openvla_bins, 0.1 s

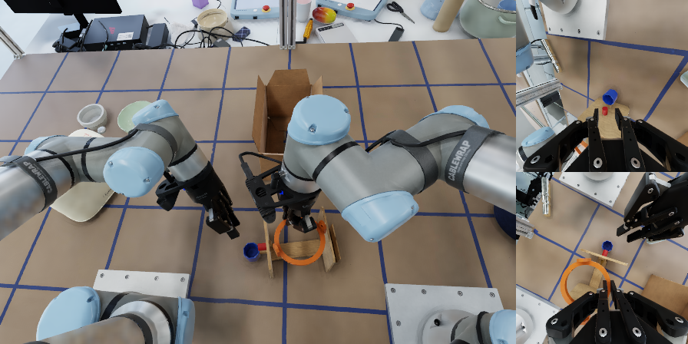R 69 101 633, -4 55 84, -41 -77 48, 11. L -57 131 678, 44 77 47, -3 -51 86, 36. Camera 775, -8 -49 -87

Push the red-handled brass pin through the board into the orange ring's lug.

128 128 128 128 128 128 0 132 129 129 128 128 128 105
